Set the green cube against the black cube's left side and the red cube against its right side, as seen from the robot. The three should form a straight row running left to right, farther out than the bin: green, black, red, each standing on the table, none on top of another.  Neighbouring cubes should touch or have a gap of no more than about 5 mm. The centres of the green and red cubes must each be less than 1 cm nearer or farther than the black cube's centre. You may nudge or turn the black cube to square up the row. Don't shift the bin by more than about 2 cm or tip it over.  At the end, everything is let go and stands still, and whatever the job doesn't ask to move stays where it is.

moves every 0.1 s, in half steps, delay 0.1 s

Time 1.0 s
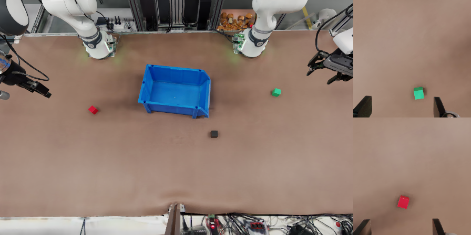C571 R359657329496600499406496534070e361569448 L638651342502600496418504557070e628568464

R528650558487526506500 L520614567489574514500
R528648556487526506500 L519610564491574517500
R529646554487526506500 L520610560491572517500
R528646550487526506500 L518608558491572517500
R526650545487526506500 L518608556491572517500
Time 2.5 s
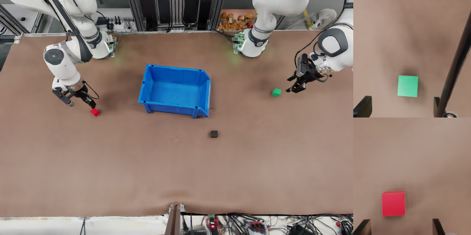C571 R370720346489599488421498562070e363572433 L655717372475596509535500594070e638570448

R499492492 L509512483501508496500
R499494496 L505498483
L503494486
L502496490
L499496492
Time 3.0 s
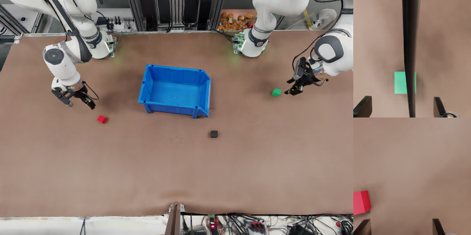C571 R370720344488598487422499562070e363572433 L656719371477597511538498592070e636570441

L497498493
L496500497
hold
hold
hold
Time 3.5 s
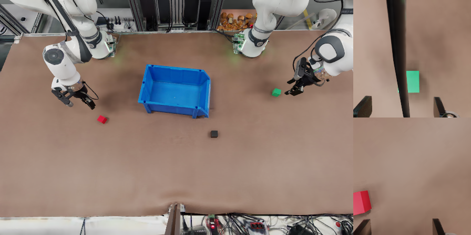C571 R370720344488598487422499562070e363572433 L656719370477597510539500592070e635570440

hold
R514502488500494500500 L495520505
R529504473500490500500 L490538508
R544508459500484500500 L488556512502498500500
R552514450500482498500 L489570516
R554522447502480498500 L489578518503500494500
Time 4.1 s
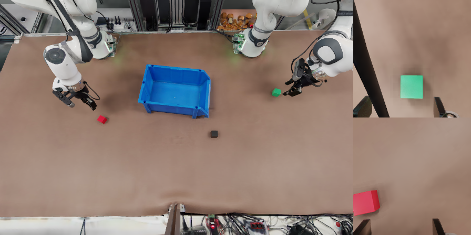C571 R374718341489598484419500559070e364572431 L654723370473596508537502593070e633572435

R555530443504478499500 L489580518503500492500
R553538443506476501500 L489576518503502492500
R551544442506476501500 L491572519505502493500
R537560452506478501500 L497550516
R526574460506480501500 L504528513
